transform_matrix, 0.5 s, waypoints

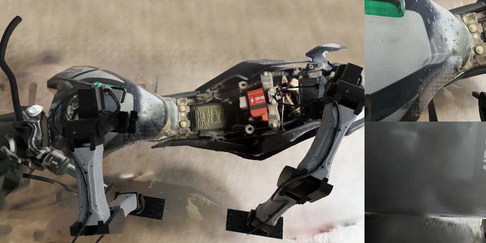R 375 -385 985, 15 -21 -97, 5 -97 22, 98. L 270 268 1051, 46 -1 -89, -1 -100 0, 98. Camera 30 -32 1821, 30 12 -95, 14 -99 -8
right matrix: 0.988 0.046 0.146 0.375 0.077 -0.974 -0.212 -0.385 0.133 0.221 -0.966 0.985; gripper: 0.098
left matrix: 0.886 -0.012 0.464 0.270 -0.010 -1.000 -0.007 0.268 0.464 0.002 -0.886 1.051; gripper: 0.098

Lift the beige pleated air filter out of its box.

right matrix: 0.945 0.024 0.327 0.361 0.104 -0.968 -0.229 -0.338 0.311 0.250 -0.917 1.042; gripper: 0.088
left matrix: 0.885 -0.012 0.465 0.270 -0.010 -1.000 -0.007 0.268 0.465 0.002 -0.885 1.051
